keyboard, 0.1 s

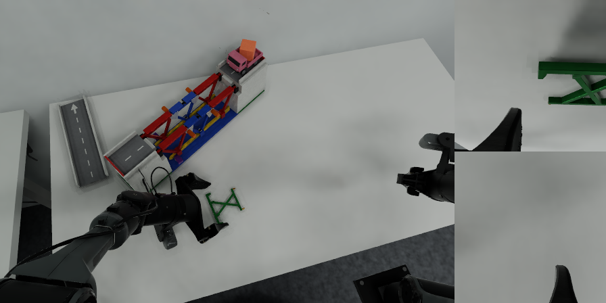R 405 614 220, 7 91 40, 99 0 -17, 44. L -33 699 190, 63 73 26, -40 2 92, 99. Camera 740, 0 90 43, 100 0 0

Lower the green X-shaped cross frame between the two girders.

L> f3
